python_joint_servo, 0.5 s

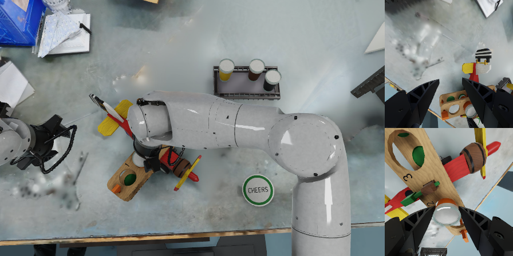R joints 22 -87 -29 -85 -113 -36 -47, 353 137 161, -9 23 -97, -94 -34 1, 52. L joints 95 45 -82 -112 157 23 43, 380 339 237, 24 -11 -96, 74 -62 26, 59. Camera 120 6 1026, 34 -2 -94, -5 -100 0
right.servo_j([0.376, -1.521, -0.508, -1.478, -1.975, -0.631, -0.817])
right.gripper.move(0.052)
left.servo_j([1.659, 0.788, -1.423, -1.960, 2.738, 0.406, 0.755])
left.gripper.move(0.059)

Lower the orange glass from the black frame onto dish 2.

right.servo_j([0.370, -1.522, -0.510, -1.476, -1.976, -0.629, -0.813])
right.gripper.move(0.011)
left.gripper.move(0.060)
